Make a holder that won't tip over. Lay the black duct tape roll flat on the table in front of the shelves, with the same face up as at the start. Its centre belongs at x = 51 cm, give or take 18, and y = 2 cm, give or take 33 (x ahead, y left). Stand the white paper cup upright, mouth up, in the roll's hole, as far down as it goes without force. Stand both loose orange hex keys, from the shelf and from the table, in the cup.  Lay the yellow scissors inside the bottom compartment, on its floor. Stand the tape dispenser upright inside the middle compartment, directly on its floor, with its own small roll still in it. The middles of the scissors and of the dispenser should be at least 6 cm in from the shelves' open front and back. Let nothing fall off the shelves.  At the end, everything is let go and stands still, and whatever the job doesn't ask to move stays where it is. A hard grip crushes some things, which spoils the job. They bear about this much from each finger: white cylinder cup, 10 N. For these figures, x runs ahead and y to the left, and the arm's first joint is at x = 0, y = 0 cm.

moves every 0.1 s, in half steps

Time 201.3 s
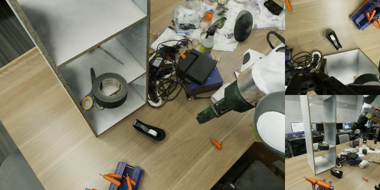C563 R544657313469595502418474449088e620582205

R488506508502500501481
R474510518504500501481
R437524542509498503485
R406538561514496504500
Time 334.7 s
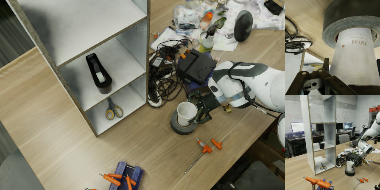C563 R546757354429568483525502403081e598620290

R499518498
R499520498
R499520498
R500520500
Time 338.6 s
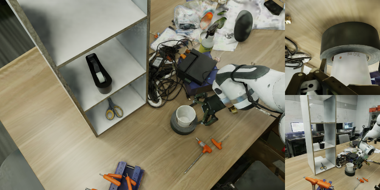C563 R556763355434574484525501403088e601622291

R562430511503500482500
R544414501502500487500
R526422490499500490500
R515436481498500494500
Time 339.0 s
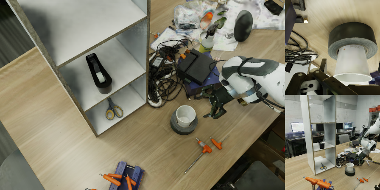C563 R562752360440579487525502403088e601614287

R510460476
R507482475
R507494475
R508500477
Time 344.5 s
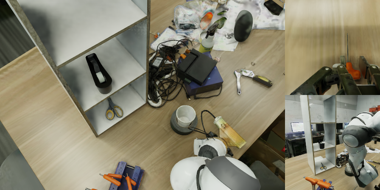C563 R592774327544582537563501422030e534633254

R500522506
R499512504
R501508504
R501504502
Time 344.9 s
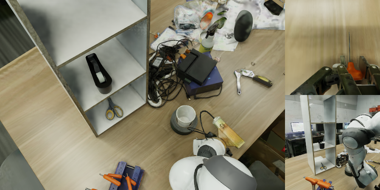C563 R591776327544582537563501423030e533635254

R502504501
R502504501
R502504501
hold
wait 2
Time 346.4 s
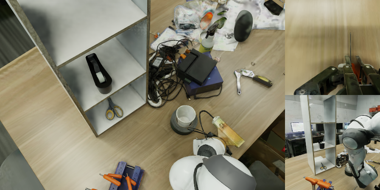C563 R592777328544582537564500424014e533636255

hold
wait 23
R499500498500500500486
R499500498500500500486
R499500498500500500489
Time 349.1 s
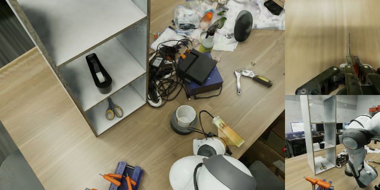C563 R592777328544582537564500424010e533636255

R499500498500500500490
R499500498500500500490
R499500498500500500490
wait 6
R497502497500500500495
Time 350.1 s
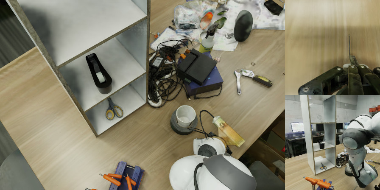C563 R592776328544582537564500423000e533636255

R497504497
R497504497
R497502497
R497502497
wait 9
R501494498
R501486498
R498478499500500500528
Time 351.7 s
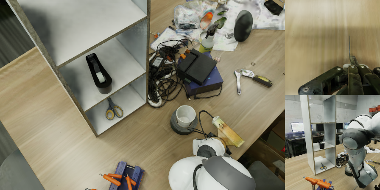C563 R591776328544582537564500424002e533635254

R495472497500500500528
R498474501500500500524
R501474504500500500515
R507474508502502499505
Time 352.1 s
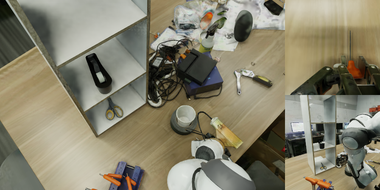C563 R589776326544582537565499424028e532635252

R509476510
R510476512
R509478510
R507480508
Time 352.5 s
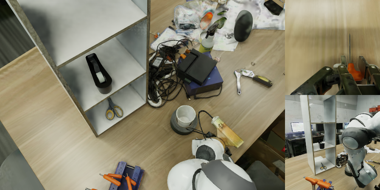C563 R590774327545582537564500423028e532634252

R504486505
R501492502
hold
hold
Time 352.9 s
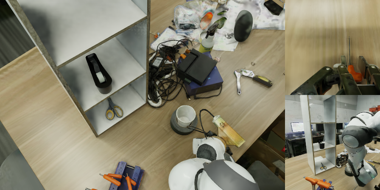C563 R590773328544582537563501423028e533633251

hold
hold
hold
R501508502
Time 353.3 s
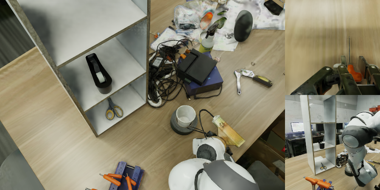C563 R590773327544582537564500423028e533632251

R500514500
R500516500
R500522500
R500528500
R502530499
R503530503
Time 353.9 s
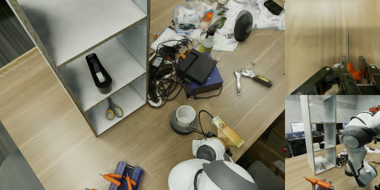C563 R590774326545582536564499423028e533633251

R504530505
R503530510
R501530510
R501530510
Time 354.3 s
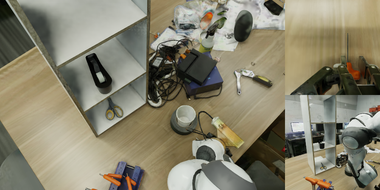C563 R590775326545582536565498424028e532634251

R501530510
R501530510
R501530510
R501526510
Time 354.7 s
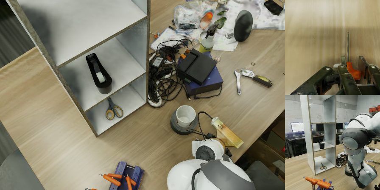C563 R590776326545582536565498424028e532635252

R501524510
R501522510
R501522510
R501520510
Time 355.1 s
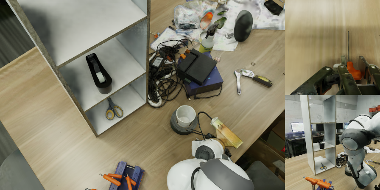C563 R590777326545582536564498423028e532636253

R501514510
R500506508
R499506502
R500500500
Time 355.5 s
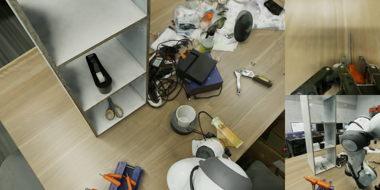C563 R591778328545581537564500423028e532638254

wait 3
R498500499500500500494
R495498497500500500494
R495498497500500500489
R495500497500500500493
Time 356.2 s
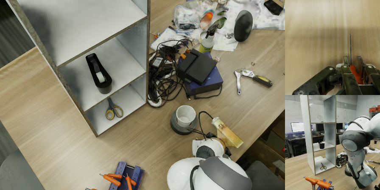C563 R591778328545581537564500423017e532638254

R495500497500500500495
R495500497
R495500497
R495500497
R495500497
R495500497
R495500497
R495500497
R495500497
R495500497
R495500497
R495500497
R495500497
R495500497
R495500497
R495500497
R495500497
R495500497500500500495
R495500497
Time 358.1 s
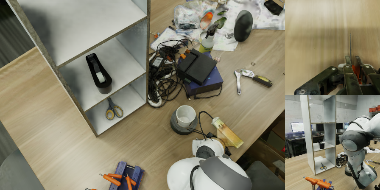C563 R591778328545581537564500423012e532638254

R495500497
R495500497
R495500497
R495500497
R495500497
R495500497
R495500497
R495500497
R495500497498498501489
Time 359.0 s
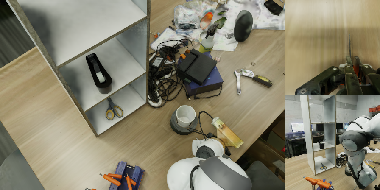C563 R591778328545581537563501423010e532638254

R495500497498498501489
R495500497498498501490
R495500497
R495500497
R495500497
R495500497
R495500497
R495500497
R495500497
R495500497
R495500497
R495500497
R495500497
R495500497
R495500497
R495500497
R495472497498502507490
R495444497498504513490
R491394498495508526490
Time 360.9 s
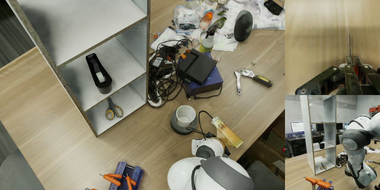C563 R590776328543582538563503422010e534633254

R492346500493514540490
R483316507489518553490
R471302507486522565490
R442316509479526575490
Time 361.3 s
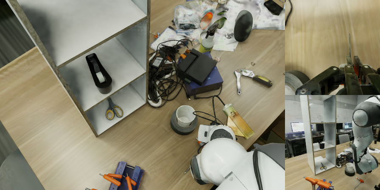C563 R587756334529590534553514416010e552609256

R412330514475528585490
R399362518474524581490e727362457
R401390523476522574490e673416471
R415420530480518560490
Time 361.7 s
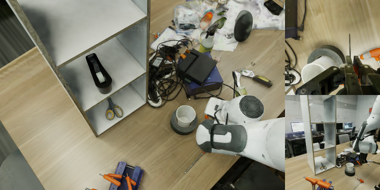C563 R572736339496597522532522408010e580589253

R421448530480518552490
R407468538474520554490
R391478547470522559490
R397488554468522560490
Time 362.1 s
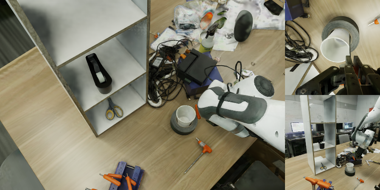C563 R556729344470594513513518402010e586588254

R409502558469520557490
R440524545474514545490
R464540534479510535490
R483538520485504521490
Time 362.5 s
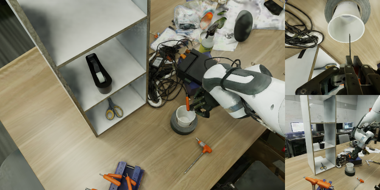C563 R546730350450586505501507400010e586592262

R493528511491500513490
R495514506496498507490
R496506501499498504490
hold
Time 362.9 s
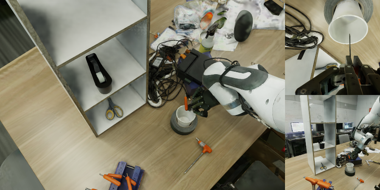C563 R545732351448585504500505400010e585595265

hold
R505502496
R506502498
R506502498
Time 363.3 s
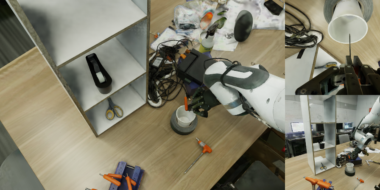C563 R545732351447585503501504400010e585595265

R504502499
hold
hold
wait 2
R502520499
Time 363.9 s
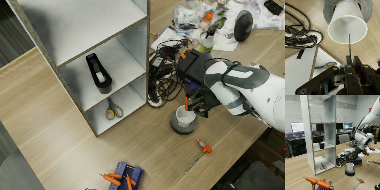C563 R546732351446584503501504400010e585595266

R504542499
R504564499
R504580501
R504584505
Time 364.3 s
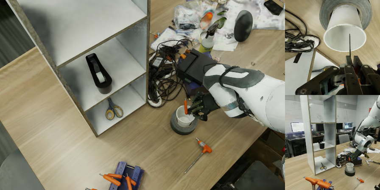C563 R546740350446584502501503400010e583599269

R501582510
R500568513
R500554515
R500544515
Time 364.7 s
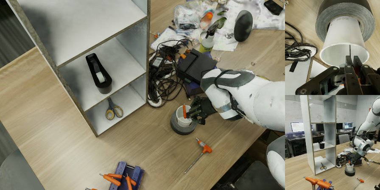C563 R546750349445584501502503400010e581604275

R500538513
R502526512
R501518510
R503510510
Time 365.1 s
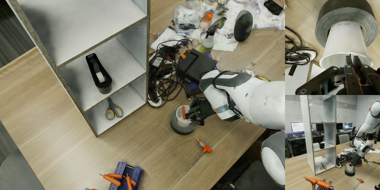C563 R546753350445584501502503400010e581607277

R502504508
R502504508
R502504508
R501502504
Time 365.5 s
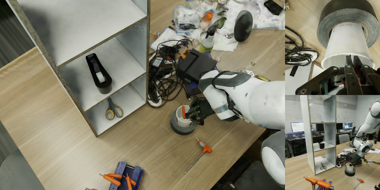C563 R546754351446584503501504400010e581607277

hold
hold
hold
hold
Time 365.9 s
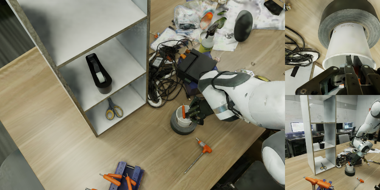C563 R546754351447585503501505400010e581607277

hold
hold
R499500498498500501514
R499500498498500501505
hold
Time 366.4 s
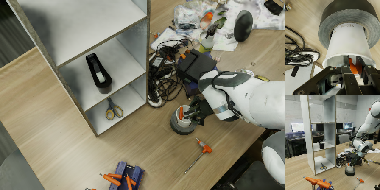C563 R546754351447585503501505400017e581607277

hold
hold
hold
hold
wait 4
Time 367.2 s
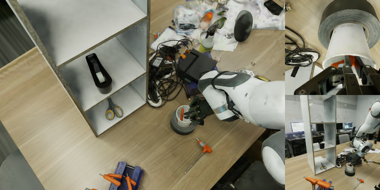C563 R546754351447585503501504400015e581607277

R514478498
R526456496
R541422496
R546390495
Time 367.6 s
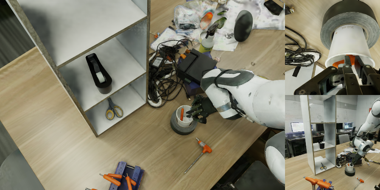C563 R549750352447585503501504400015e583605276

R538388489
R526398482
R514430477
R507460475
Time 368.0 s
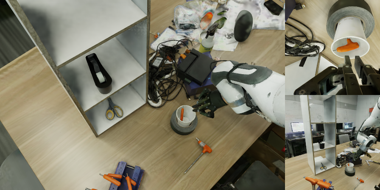C563 R553738353446584504500505400015e586598270

R503480476
R504490480
R504490484
R502488487
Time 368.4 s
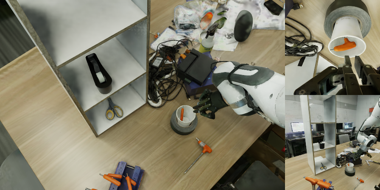C563 R554738352446584503500504400015e587597269

R501486489
R500488494
R501492496
R499496496
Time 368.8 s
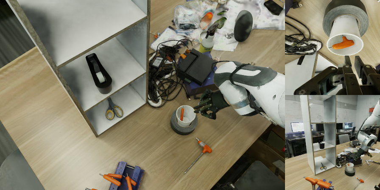C563 R554736351446584503501504400015e587596267

hold
hold
R501504502
R501504504
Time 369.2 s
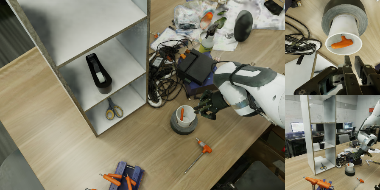C563 R554736350446584503501504400015e587596267

R501504504
R501504504
R499504504
R499504504
R499504504
R499504504
R499504504
R499504504
R499504504
R499502504
R499502504
R499502504
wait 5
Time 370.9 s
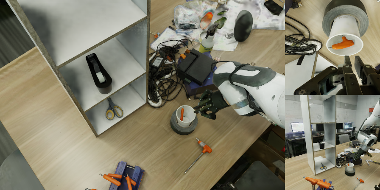C563 R554736351447584503501504400015e587596267

R505496494492510500515
R507492489484518501515
R512488478466534500511
R517482468454546499500
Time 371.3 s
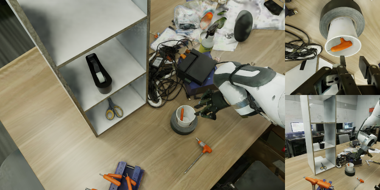C563 R555736349447585500489494401030e587596267

R522478460448554499500
R521474458443558498500
R520476456443560496500
R519480453442560494500
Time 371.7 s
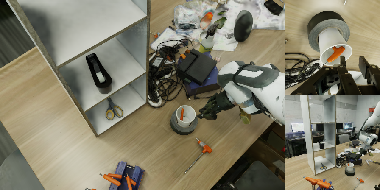C563 R558736345448585492460468414030e587596267

R519486453441560492500
R519492451441560490500
R519500451440560489500
R521510450442560486500
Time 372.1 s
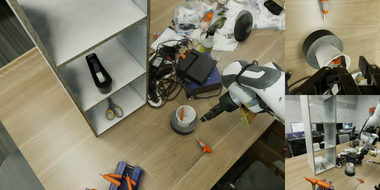C563 R561735340449584483435449444030e587596267

R521520450441560484500
R521530450440560482500
R523538449440560480500
R522542454439558478500
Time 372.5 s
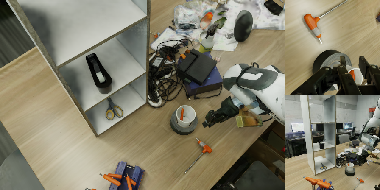C563 R565740334449583475418445483030e586598269

R522548456439558477500
R522552460440558474500
R522558462440556472500
R522564462441556472500
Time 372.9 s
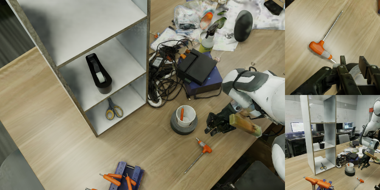C563 R568748328451580466413457525030e583603274

R522570462441556470500
R522574462441556470500
R517574468445552470500
R515572473450548471500
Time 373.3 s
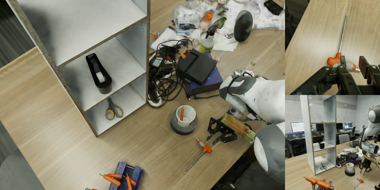C563 R572759321454577457419483556030e580611281

R509556481462538478500
R503542489470530484500
R498520494481518493500
R494504500489512497500
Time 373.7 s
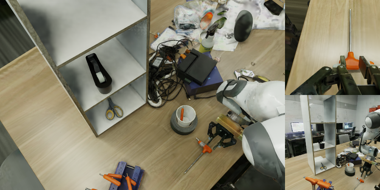C563 R574767319456576452426499567030e578618285

R492496502494508502500
R492490502497506503500
R492490500497506503500
R491492498497506503500
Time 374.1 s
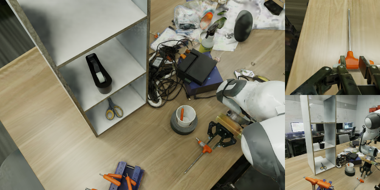C563 R574766320455575452427500569030e578619285

R493494498
R495496497
hold
hold
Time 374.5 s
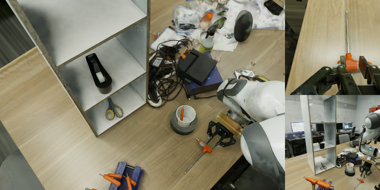C563 R573766319453574452428500570030e577619285

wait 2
R488510489
R477518478
R465528467500502500500
R458536458
